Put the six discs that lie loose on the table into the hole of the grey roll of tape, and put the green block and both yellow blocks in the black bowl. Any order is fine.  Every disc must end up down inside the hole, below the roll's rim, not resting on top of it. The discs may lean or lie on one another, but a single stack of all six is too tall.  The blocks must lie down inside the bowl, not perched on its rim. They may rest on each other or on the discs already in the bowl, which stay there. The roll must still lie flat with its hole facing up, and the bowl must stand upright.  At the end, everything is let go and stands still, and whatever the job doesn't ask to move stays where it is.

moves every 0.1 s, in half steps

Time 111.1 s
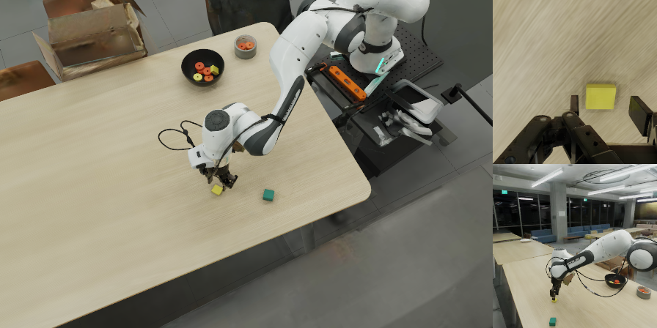C563 R476816393494599489588500453051e562716480

R497544497
R492528494
R492516492
R490506490
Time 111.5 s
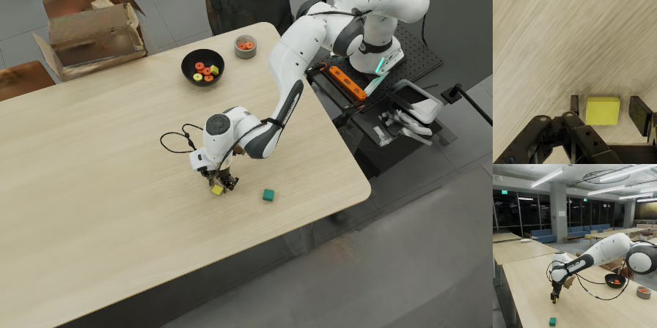C563 R476822393495599490588500453051e561719479

R492502490
R492502492
R492502494
R492504494
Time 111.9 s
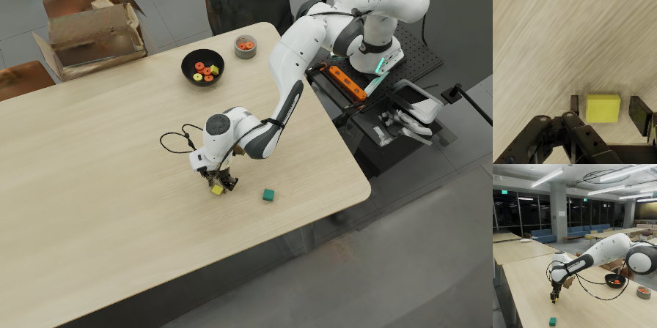C563 R476822393494599489588500453051e561719479

R495504495
R495504495
R497502497
hold
